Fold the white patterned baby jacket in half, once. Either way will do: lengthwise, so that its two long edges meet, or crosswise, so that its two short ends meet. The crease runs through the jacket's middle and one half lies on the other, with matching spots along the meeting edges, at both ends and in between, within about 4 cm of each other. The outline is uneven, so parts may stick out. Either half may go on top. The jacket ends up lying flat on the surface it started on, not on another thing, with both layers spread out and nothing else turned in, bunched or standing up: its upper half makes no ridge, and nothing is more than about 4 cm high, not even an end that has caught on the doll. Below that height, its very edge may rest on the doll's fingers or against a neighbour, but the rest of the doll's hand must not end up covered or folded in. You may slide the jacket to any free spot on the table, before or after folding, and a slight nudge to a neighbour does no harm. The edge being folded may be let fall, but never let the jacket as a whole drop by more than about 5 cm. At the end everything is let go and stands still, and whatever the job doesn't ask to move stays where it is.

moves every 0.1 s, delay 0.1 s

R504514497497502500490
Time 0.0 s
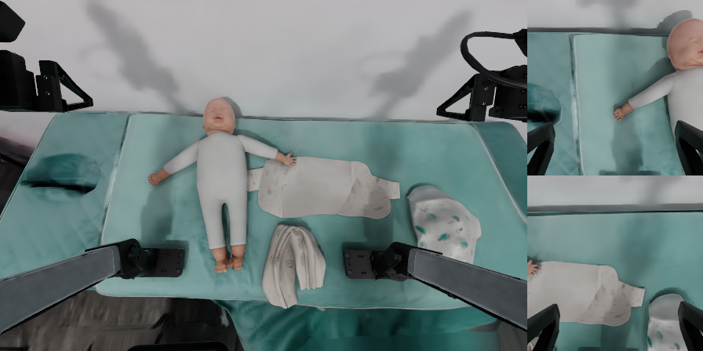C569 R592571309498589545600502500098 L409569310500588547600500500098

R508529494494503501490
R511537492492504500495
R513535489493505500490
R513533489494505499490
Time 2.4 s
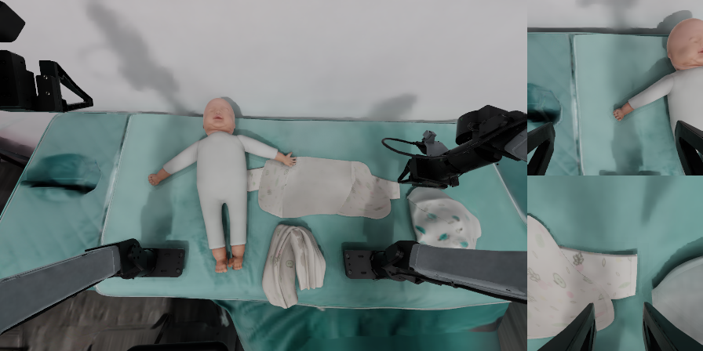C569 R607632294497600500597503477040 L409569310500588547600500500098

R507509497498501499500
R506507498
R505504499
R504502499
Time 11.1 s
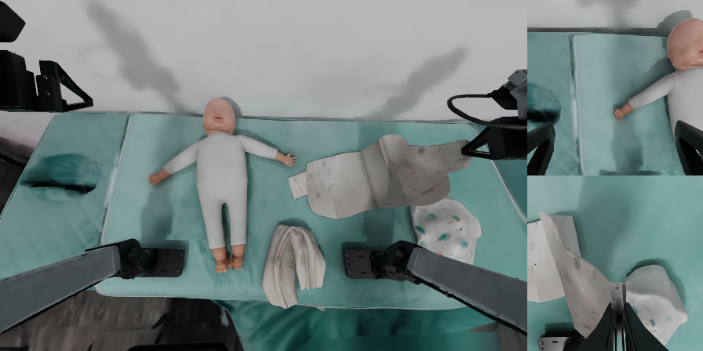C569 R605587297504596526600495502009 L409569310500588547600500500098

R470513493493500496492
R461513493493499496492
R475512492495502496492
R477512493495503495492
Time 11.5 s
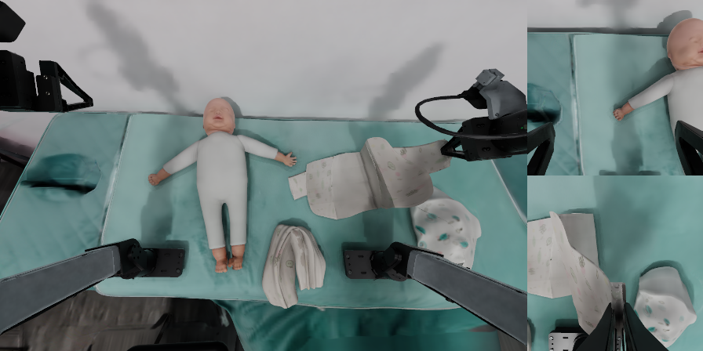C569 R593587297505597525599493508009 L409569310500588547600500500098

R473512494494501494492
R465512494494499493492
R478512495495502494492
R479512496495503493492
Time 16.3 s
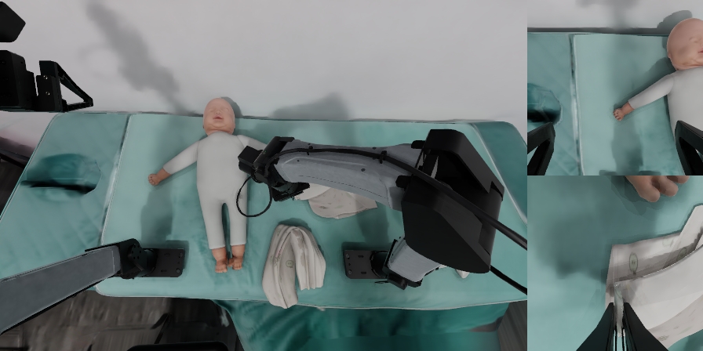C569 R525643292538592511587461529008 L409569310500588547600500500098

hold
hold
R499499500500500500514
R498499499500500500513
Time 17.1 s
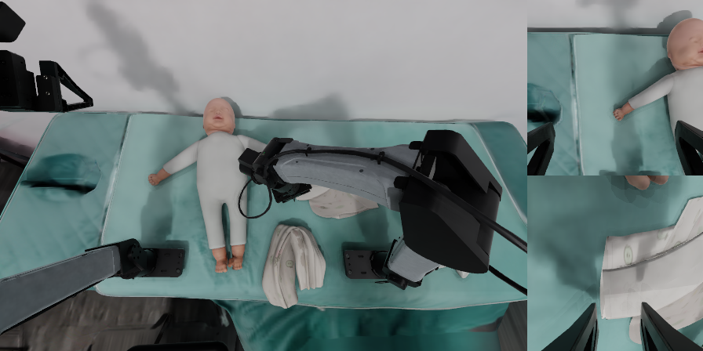C569 R527642291542590510585457530039 L409569310500588547600500500098

R507436512506504515508
R515430518509506522500
R527430519508507524505
R536437513505506521500
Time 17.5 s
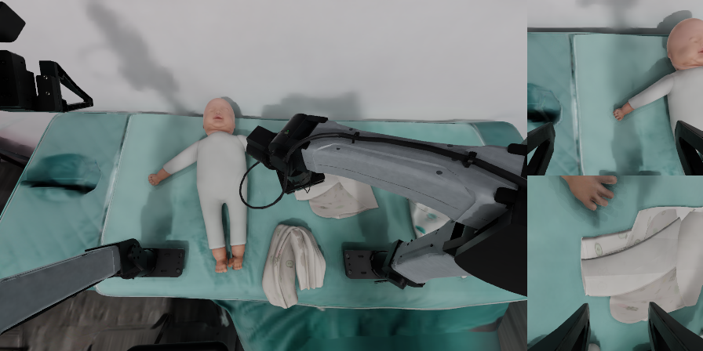C569 R532621296528595517593469520050 L409569310500588547600500500098

R537444508503504519506
R536446507502503519500
R535445507503502520506
R532442509505502522500
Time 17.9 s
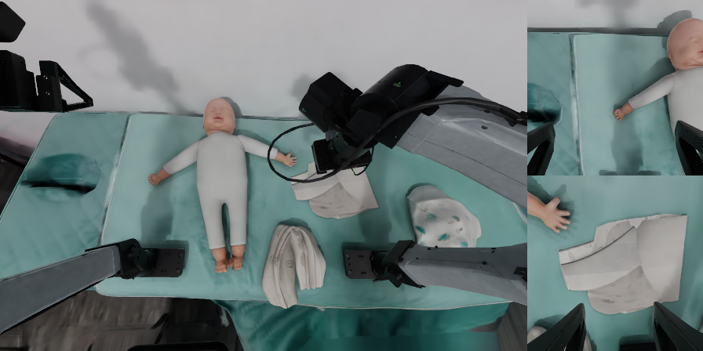C569 R545607299516597518598482510057 L409569310500588547600500500098

R515454507505499518500
R502469502504496513500
R494484498501494508500
R494487498501495507500
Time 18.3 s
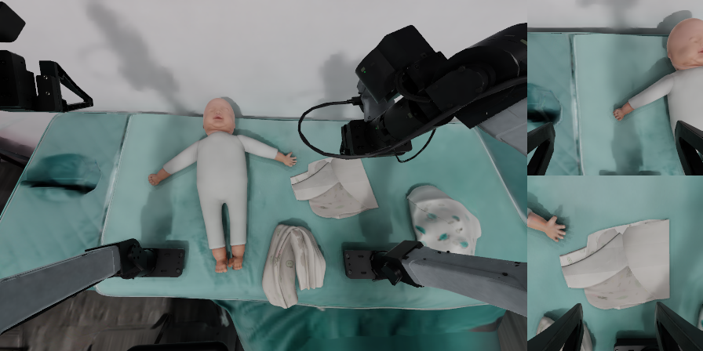C569 R551597301504598521600494507060 L409569310500588547600500500098

R496487499502497506500
R497487500502498505500
R498488500502498505500
R499490500502499504500
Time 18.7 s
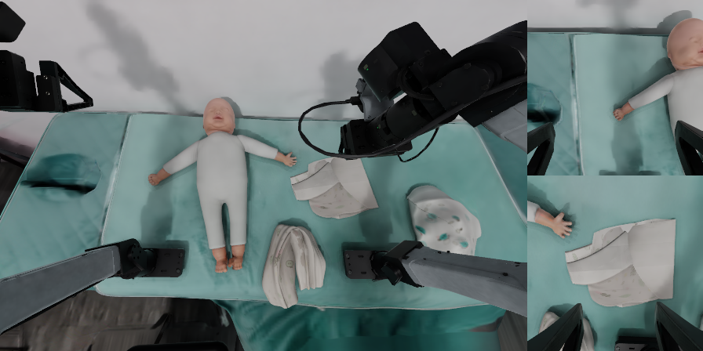C569 R551596301501598521600497509060 L409569310500588547600500500098

R499494500
R499498500
hold
hold
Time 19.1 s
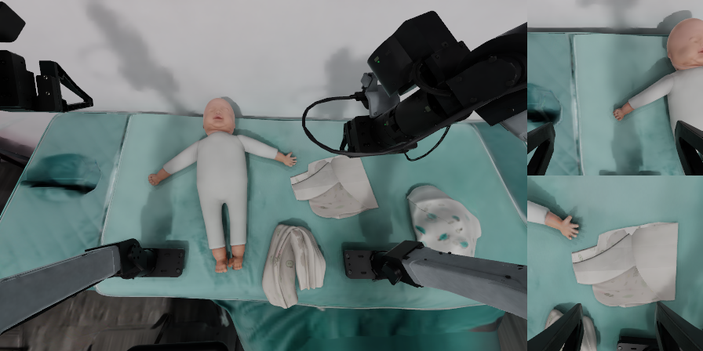C569 R550594301498598522600500510060 L409569310500588547600500500098

hold
hold
hold
hold
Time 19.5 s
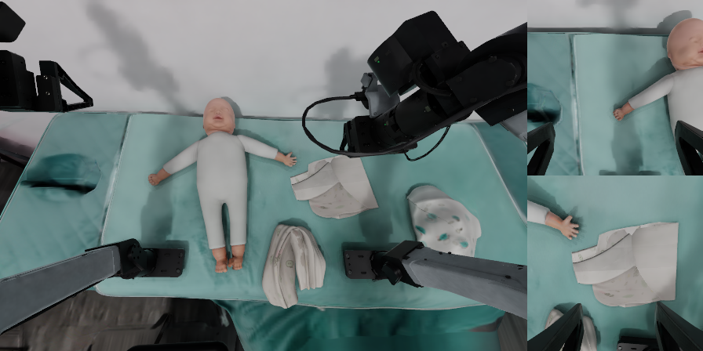C569 R550594301498598522600500510060 L409569310500588547600500500098

hold
hold
hold
hold
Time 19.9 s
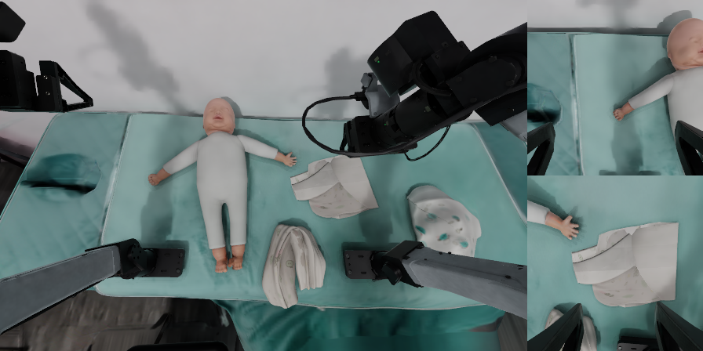C569 R550594301498598522600500510060 L409569310500588547600500500098

hold
hold
hold
hold
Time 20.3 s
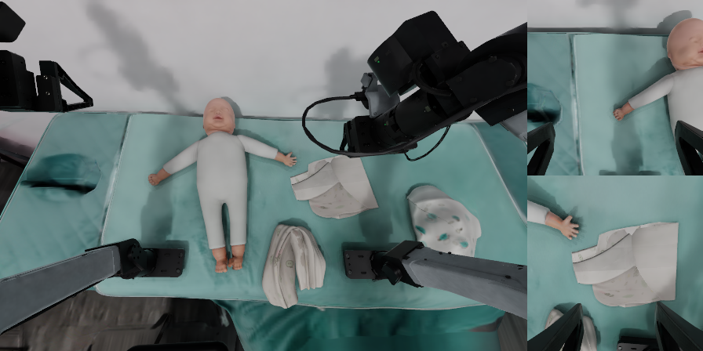C569 R550594301498598522600500510060 L409569310500588547600500500098

done
